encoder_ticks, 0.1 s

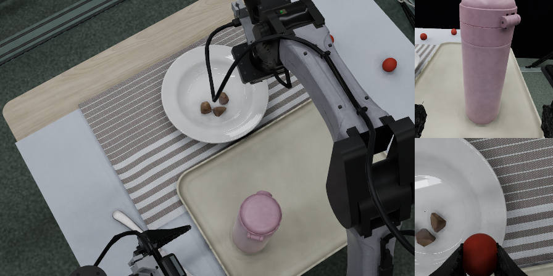R joints -12 121 106 -60 -1 -1, 463 -323 101, 26 -4 -97, -19 -98 -1, 23. L joints -28 91 26 45 60 17, 224 -57 130, 0 -99 -17, -100 -1 2, 93. Camera 116 -6 956, 30 -19 -93, -52 -85 0
1910,3428,3257,1369,2039,2038,23,1730,3085,2349,2558,2730,2238,93

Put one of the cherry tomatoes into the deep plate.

1957,3511,3350,1337,2064,2108,22,1730,3085,2349,2558,2730,2238,94
